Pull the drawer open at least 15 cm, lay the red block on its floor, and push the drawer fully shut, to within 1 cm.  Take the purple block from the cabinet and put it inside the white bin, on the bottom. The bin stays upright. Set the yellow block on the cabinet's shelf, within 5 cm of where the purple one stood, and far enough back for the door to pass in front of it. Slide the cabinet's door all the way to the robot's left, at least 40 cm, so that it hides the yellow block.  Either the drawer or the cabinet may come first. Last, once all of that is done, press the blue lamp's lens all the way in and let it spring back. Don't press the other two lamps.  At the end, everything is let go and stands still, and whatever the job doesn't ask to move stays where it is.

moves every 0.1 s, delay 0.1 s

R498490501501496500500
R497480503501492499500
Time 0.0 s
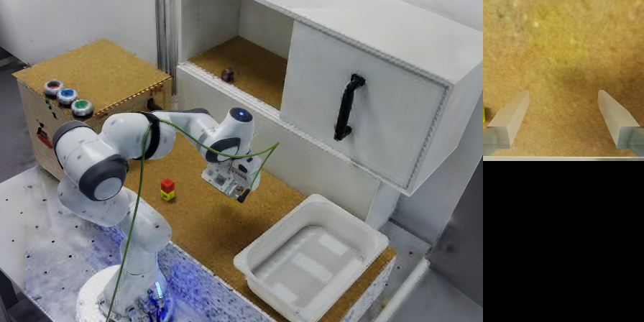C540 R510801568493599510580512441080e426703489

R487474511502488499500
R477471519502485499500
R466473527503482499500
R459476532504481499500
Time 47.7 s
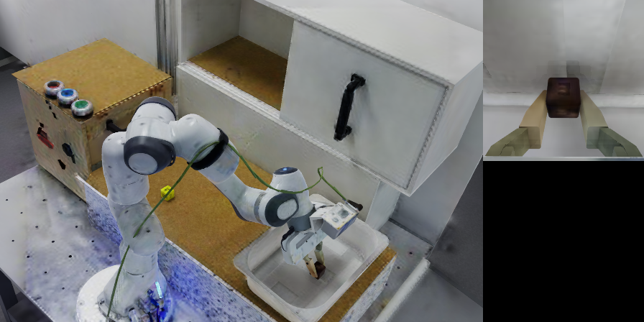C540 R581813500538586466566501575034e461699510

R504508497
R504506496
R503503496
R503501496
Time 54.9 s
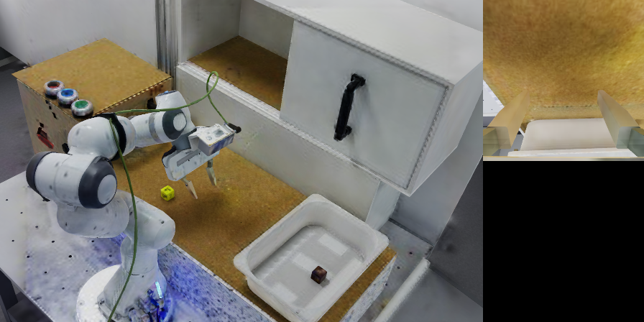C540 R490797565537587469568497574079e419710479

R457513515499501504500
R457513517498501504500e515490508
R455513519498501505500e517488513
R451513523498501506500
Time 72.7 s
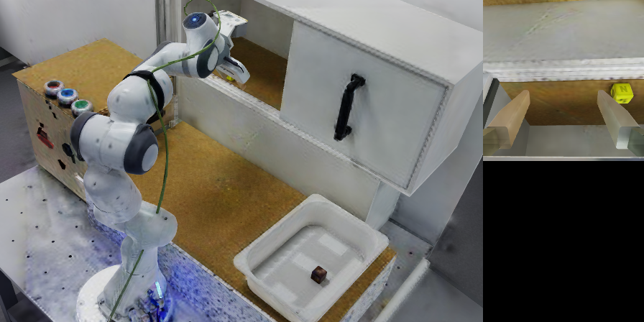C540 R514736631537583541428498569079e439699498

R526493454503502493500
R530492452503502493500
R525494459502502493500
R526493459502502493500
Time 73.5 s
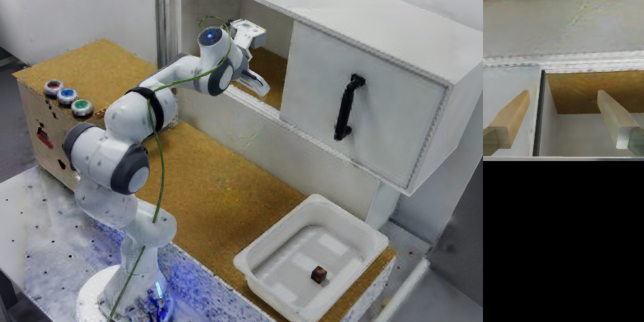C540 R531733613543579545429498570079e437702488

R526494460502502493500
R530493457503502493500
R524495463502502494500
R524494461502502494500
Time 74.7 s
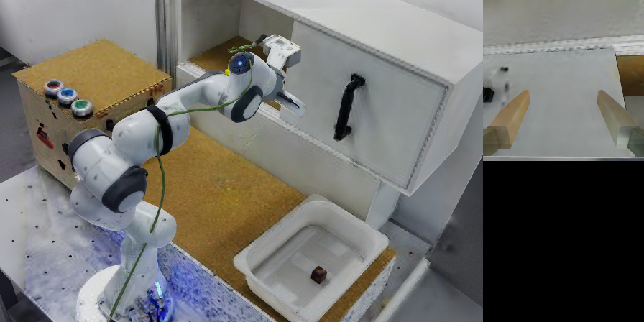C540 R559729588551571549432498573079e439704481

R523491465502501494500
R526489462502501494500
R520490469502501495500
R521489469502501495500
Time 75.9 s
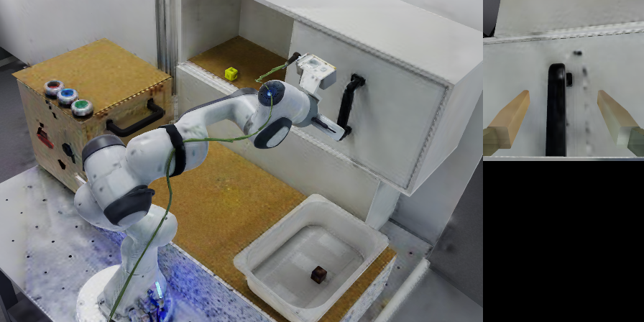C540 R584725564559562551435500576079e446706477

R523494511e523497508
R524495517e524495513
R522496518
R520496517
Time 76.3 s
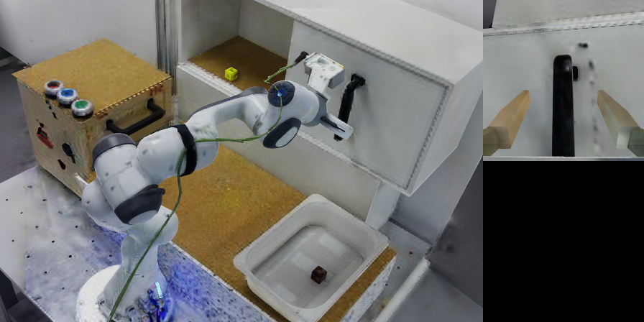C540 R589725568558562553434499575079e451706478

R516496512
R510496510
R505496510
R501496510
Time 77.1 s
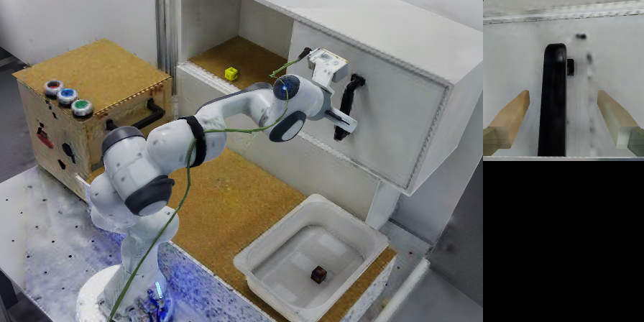C540 R591725574559562552433501574079e455704483

R494496508
R496498505
R498499502
hold
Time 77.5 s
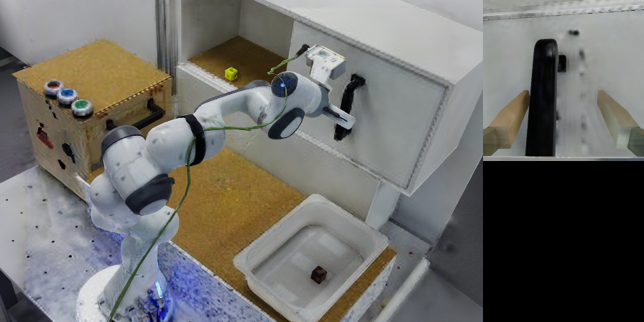C540 R590724576559562552433501574079e455704483

hold
hold
hold
hold
R500501498
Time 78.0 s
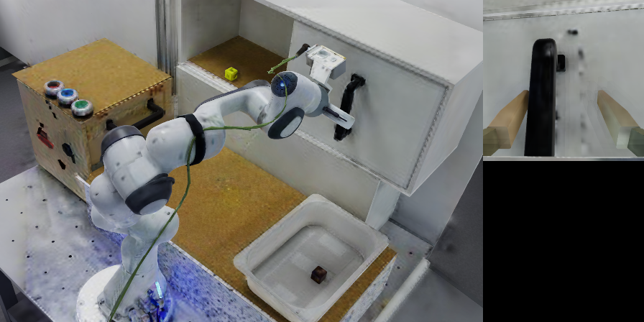C540 R590723576559562552434500575079e454704483

R500501498
R500502498
hold
hold
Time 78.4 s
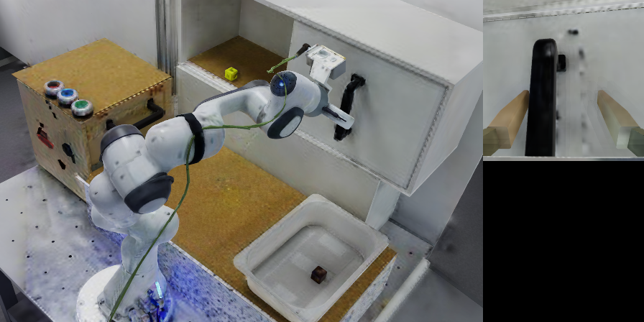C540 R590724576559562552434500575079e454703484

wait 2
R494500504
R488500510
R477500519
R469500526
R472500524
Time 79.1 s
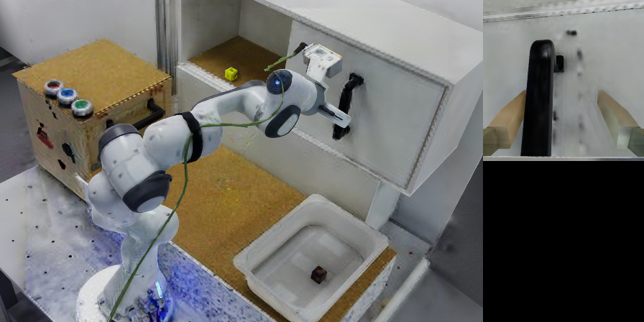C540 R587724579560562551435501576079e452703484

R468499528
R465499530
R461499533
R465499529
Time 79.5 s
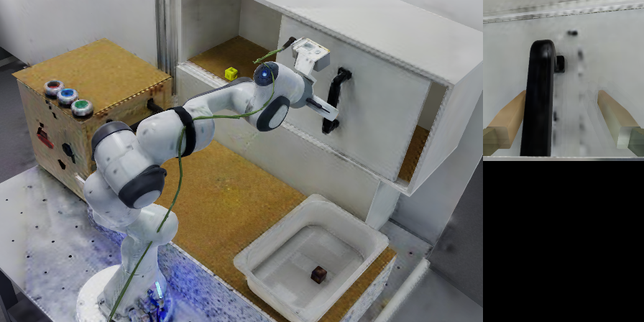C540 R579724586561562549436501577080e449702486

R462499531502497500500
R460498532502497500500
R457498533
R462498527
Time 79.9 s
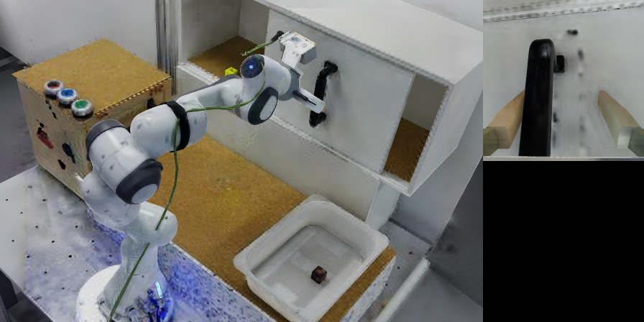C540 R570724595561562550436501577080e446701488

R460497528
R458497528
R456496529
R461496523
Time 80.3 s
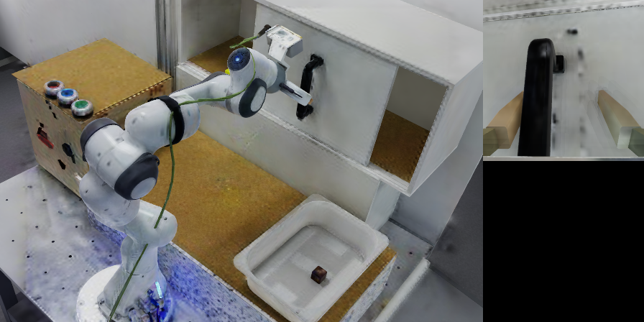C540 R561724604561562550436501577080e443701489

R460496525
R459496525
R457496527
R463496521
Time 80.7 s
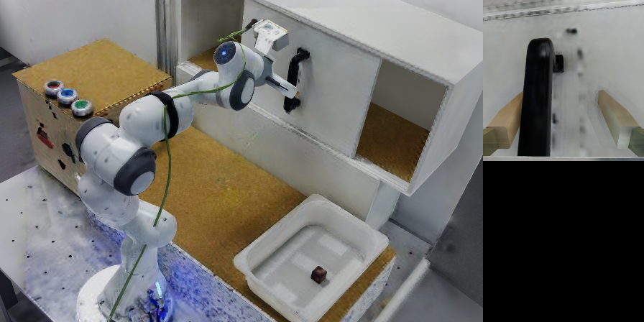C540 R552724613560561551435500576080e441701491

R462496522
R461496523
R459496525
R466496520
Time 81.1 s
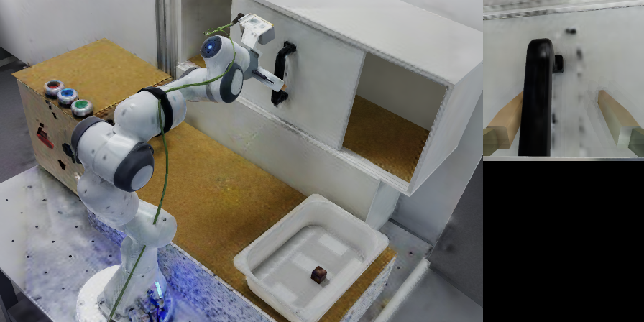C540 R542724621560561552434500576080e439700492

R465496522
R466496524
R464496527
R470495523
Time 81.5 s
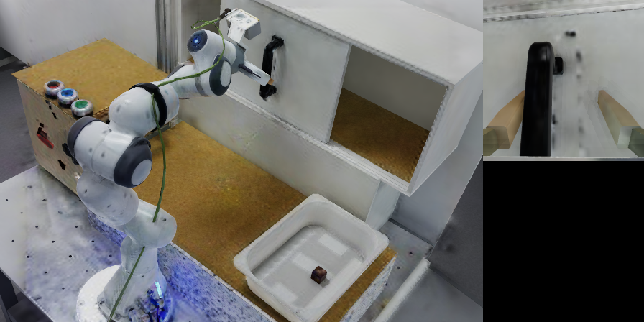C540 R532724628560561552434500575080e438700494

R469495526
R468494528
R466493532
R471492527
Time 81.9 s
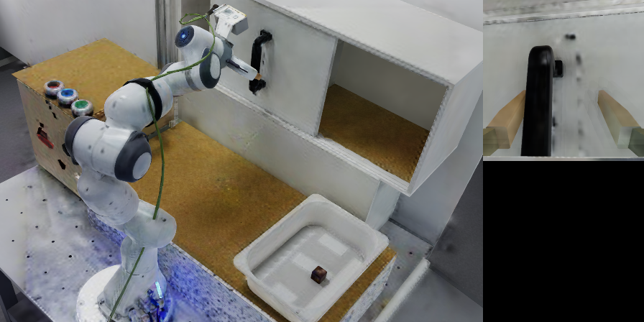C540 R524724634559561553434500575080e437699496

R469492529
R468492530
R472492527
R474492525
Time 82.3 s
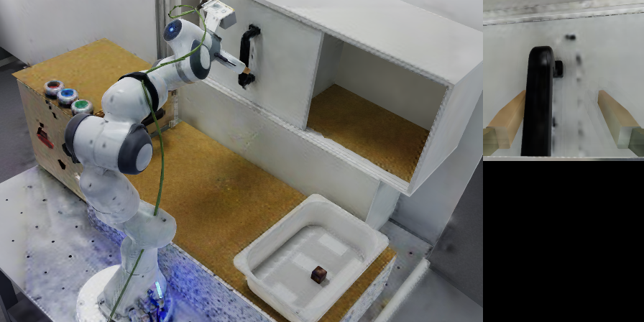C540 R514724643559561552434500575080e436699500

R477492522
R480492520
R481492518
R482492518
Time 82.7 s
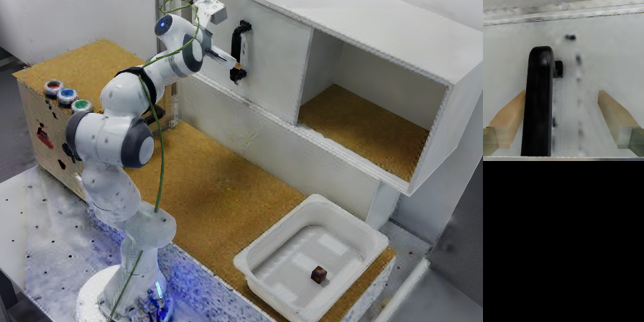C540 R508724648559561552434500575080e437698503

R482492518
R486492514
R491492510
R499492498
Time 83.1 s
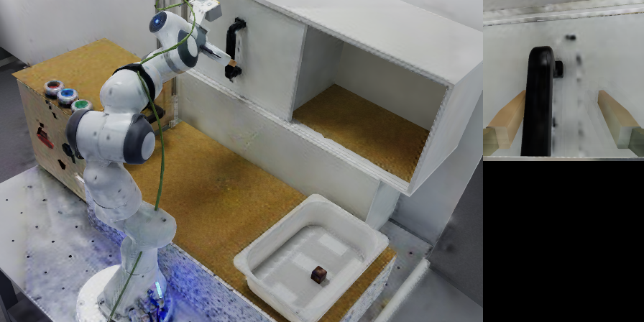C540 R504724651560561552435500576080e437698505

R503492490
R501492482
R499492475
R491490470
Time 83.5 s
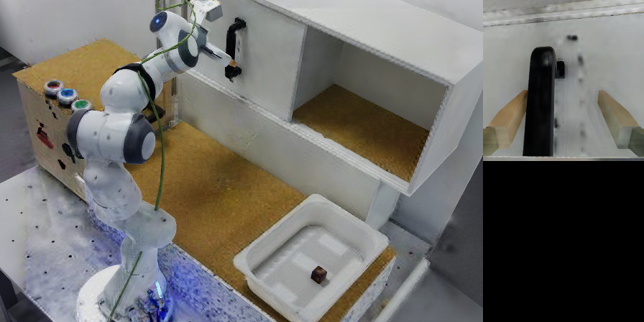C540 R506725650560562551435500576080e436698504

R485489467
R480488467
R479489469
R481491472
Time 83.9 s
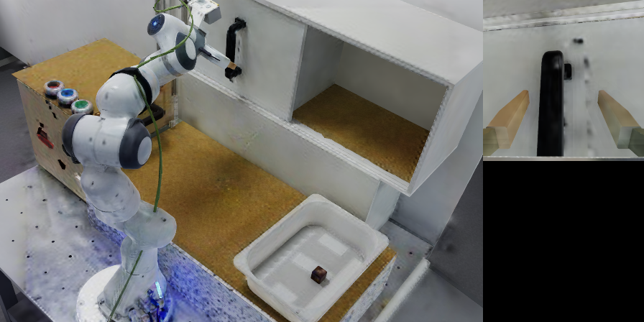C540 R504724646560561551435500576080e435699501

R483492475
R485493478
R485493479
R485493479
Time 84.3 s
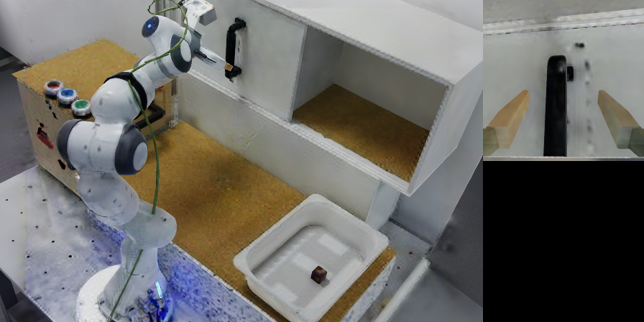C540 R501723642561560551435501576080e433700496

R485492480
R486492481
R488492483
R489493485
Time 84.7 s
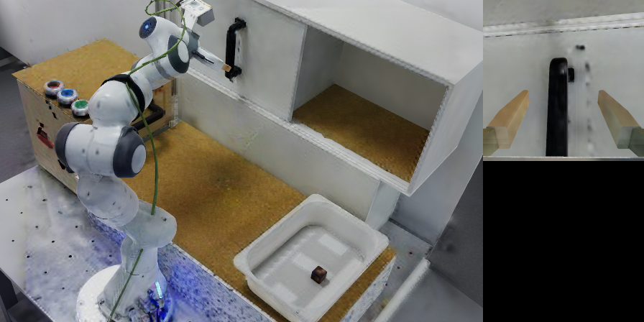C540 R500723640561560551435501576080e432700495

R490494486
R490494487
R490494487
R490493487
R490493487
R490493487
R490493487
R492493488
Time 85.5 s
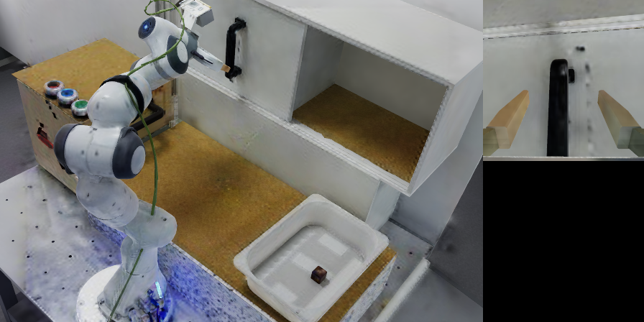C540 R498723639561561551435500576080e432701493

R495495490
R499498494
R502501498
R502502500
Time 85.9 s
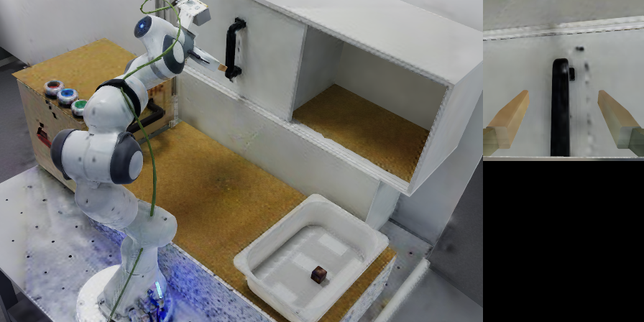C540 R497721636560561552435500576080e431702490

R503501501
R502500501
R501500502
R501500502
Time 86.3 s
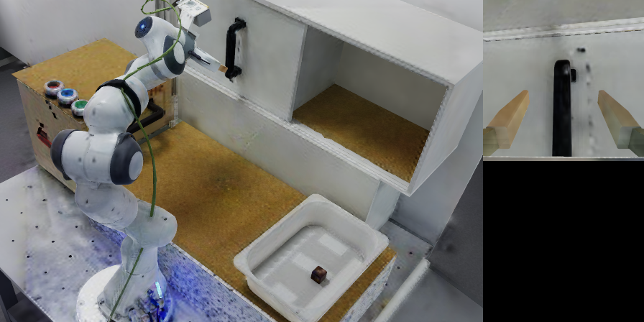C540 R497721636560561552435500576080e431702490

R501500502
R501500502
R501500502
R501500502
R501500502
R500500502
R500500502
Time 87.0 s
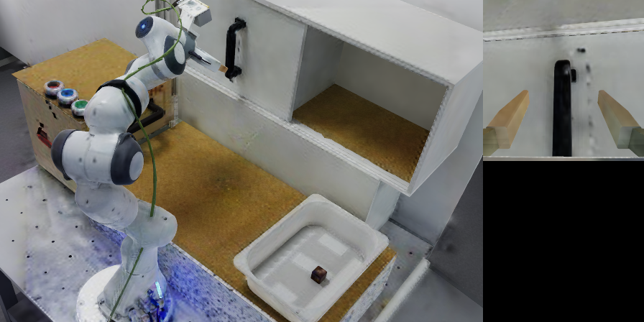C540 R497721636560561552434500575080e432702490

R500500502
R488501502498499502460
R476504502496499504460
R462505502494498505460
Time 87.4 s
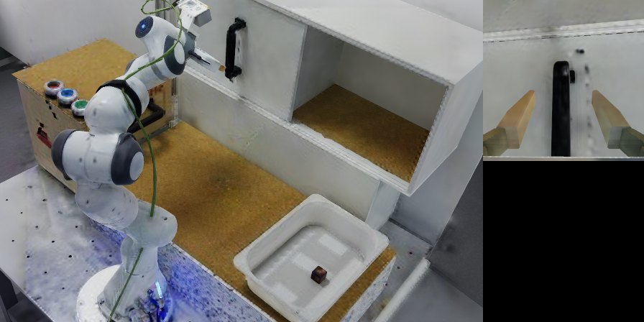C540 R495723636558563552434500575046e432702490

R454503502493498505460
R450502502492497505466
R464499501494498503484
R465499501494498504500
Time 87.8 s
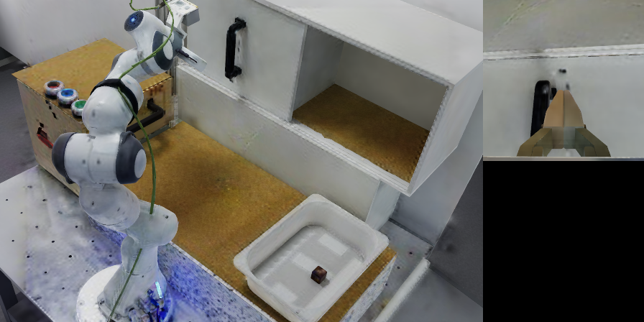C540 R481725636552570548431501572000e433702489

R465500501494499504500
R459502502493499505500
R465501503494499504500
R463501505494498504500
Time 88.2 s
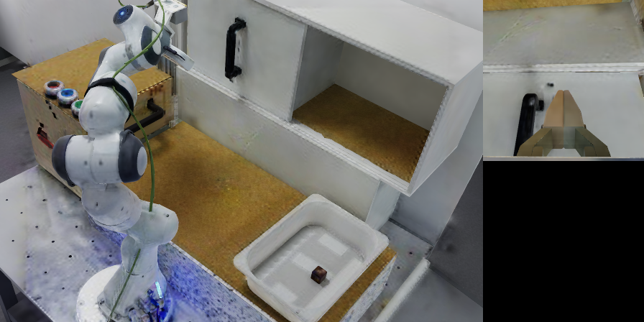C540 R469726635547576545429502570000e433702489

R462503507493498505500
R458504508492498506500
R466503510494499505500
R464503512493499505500
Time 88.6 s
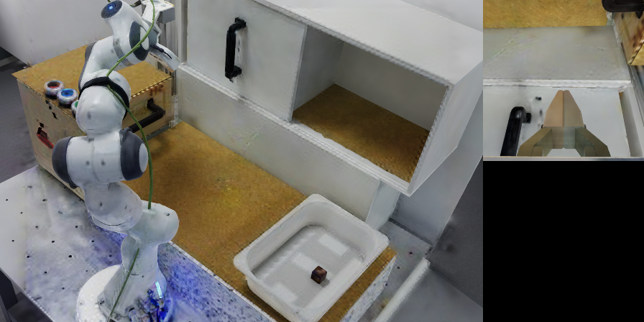C540 R457728634542581542426503568000e434702490

R462504512493499506500
R457505511492499506500
R465503512494500505500
R464503512494500505500
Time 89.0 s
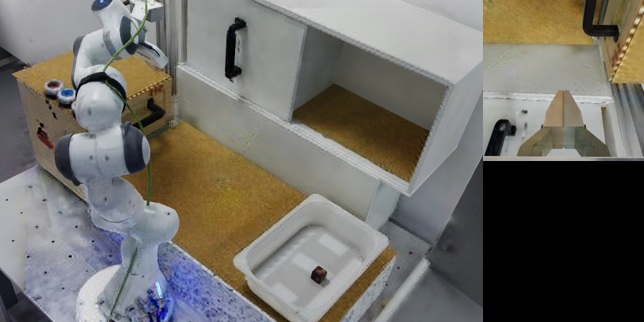C540 R445730634536586537424504564000e434701493

R461504511494501506500
R456505511493501507500
R464504511494501506500
R463504512494501506500
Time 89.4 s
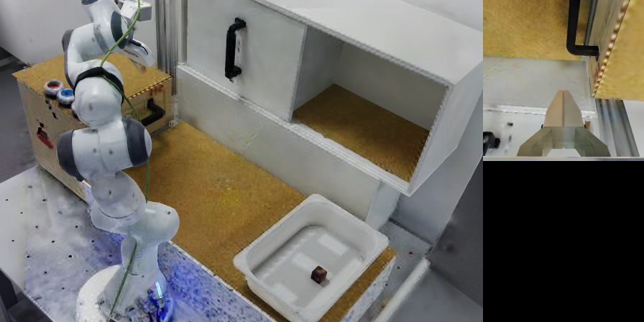C540 R433731633530590532421504562000e435700497

R461505512493501506500
R456506511492501507500
R463504511494502505500
R462504512494502506500
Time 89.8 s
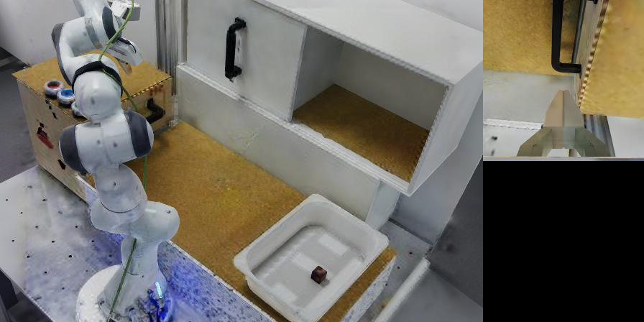C540 R423733633525593528419504559000e435699501

R460504512493502506500
R455505511492501507500
R464504512494502506500
R462505512494502506500
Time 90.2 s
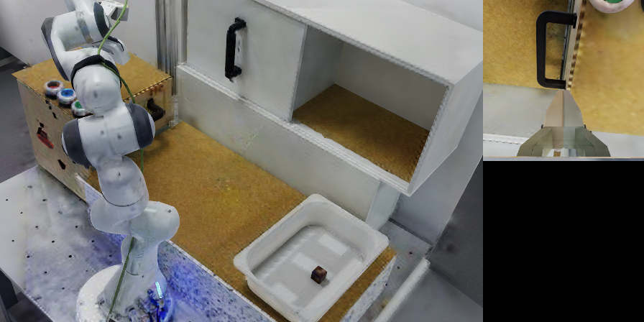C540 R409735633519596521417504556000e435698508

R461505512493502506500
R455506511492501507500
R463504511493502506500
R461505512493502506500
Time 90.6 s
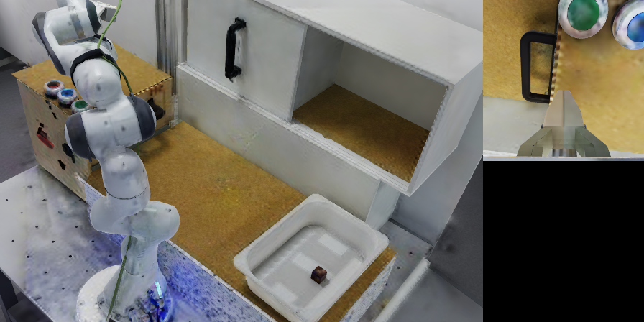C540 R397737633513598515416503553000e435698515

R460505512493502506500
R455506512492502507500
R463505512493502506500
R462508512493502506500
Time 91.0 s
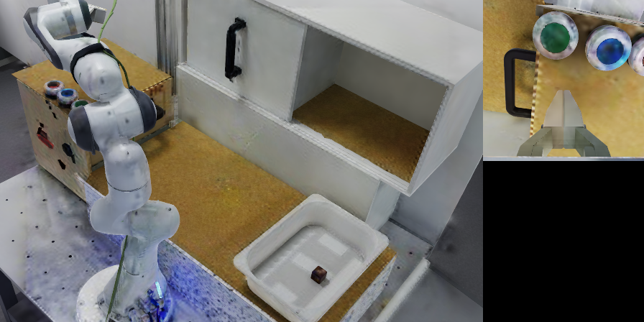C540 R387738633508599510414502551000e435698522

R462512512492502507500
R462513511492502507500
R469518511494503505500
R477520511496504503500
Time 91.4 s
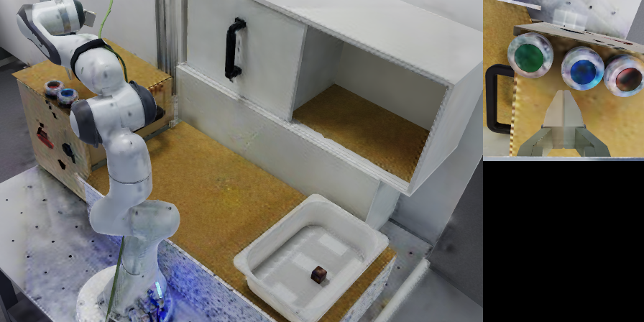C540 R375742633502600503412500548000e434699530

R485520511497504502500
R489518511499505502500
R492513511500505502500
R495513510500505501500
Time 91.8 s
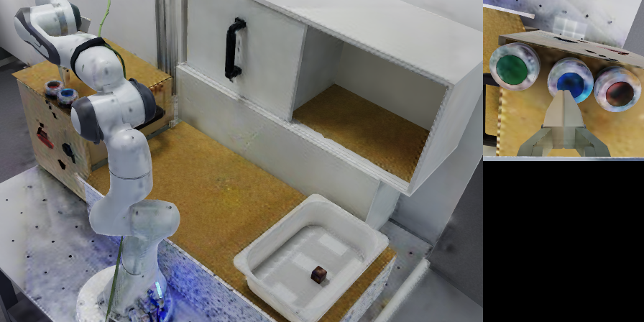C540 R371747633501600500412501548000e433700534

R497513509500505501500
R498513508501505501500
R499514509501505501500
R499514508501505501500
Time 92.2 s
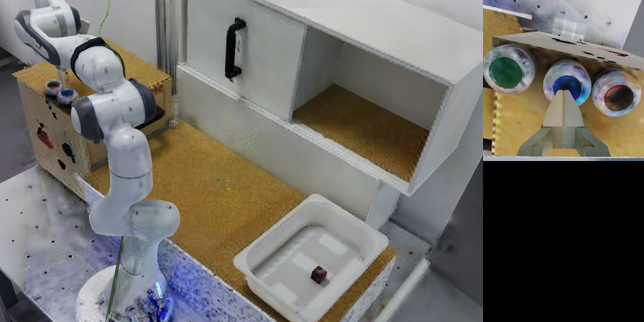C540 R370750634501600499412501548000e433700534

R500514507501505500500
R500510507501505500500
R501507507501505500500
R501504507501505501500
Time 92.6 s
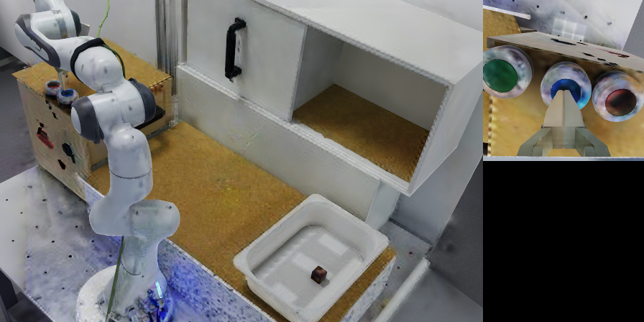C540 R370753634501600499412501548000e433700534

R501503508501505501500
R501503508501505501500
R501503508501505500500
R501503508501505500500
R501503508501505500500
R501503508501505500500
R501503508501505500500
R501503507501504500500
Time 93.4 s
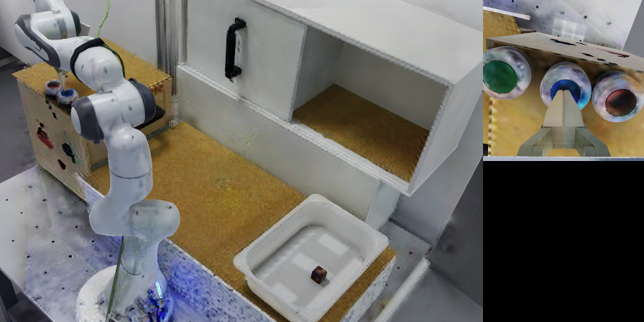C540 R369753634501600499413501550000e433700534

R502503507
R503502505
R503501504
R503500504
